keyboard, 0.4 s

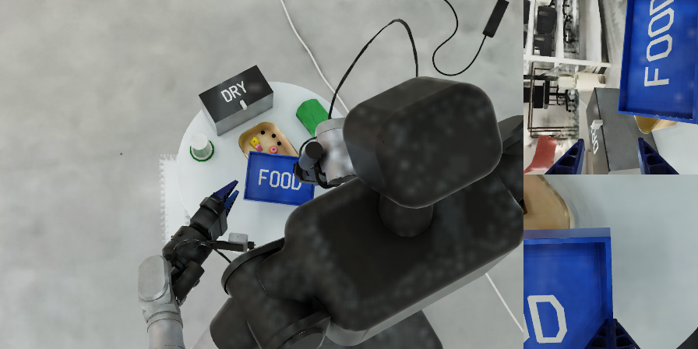R 133 1273 346, -6 99 10, 99 8 -10, 3. L -61 1208 313, 57 29 77, 1 94 -35, 39. Camera 1377, 0 96 28, 100 0 0

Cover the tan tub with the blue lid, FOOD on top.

R> a25 f4 w16 k1 e15 x3
